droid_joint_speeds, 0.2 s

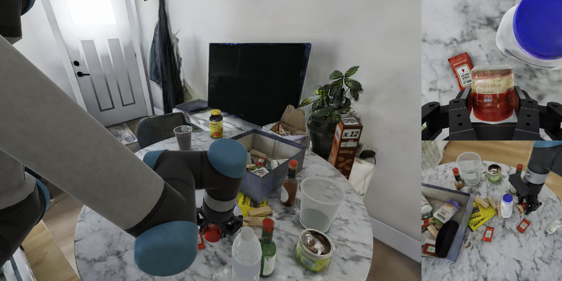R joints -224 -71 128 -140 -77 -75, 435 -160 72, 7 24 -97, 50 -85 -18, 43. Camera 150 -422 551, 67 59 -46, 64 -77 -5

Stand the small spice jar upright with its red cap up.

[0.00, 0.00, 0.00, 0.00, 0.00, 0.00, 0.97]
